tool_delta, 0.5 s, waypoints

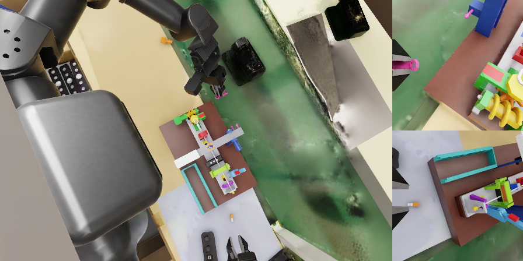R 130 824 -226, -8 81 58, 99 0 15, 24. L 90 876 311, 31 87 -37, -79 46 41, 11. Camera 973, 0 98 18, 100 0 0

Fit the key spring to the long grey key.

R500500500500500500501 L544451509511537432489
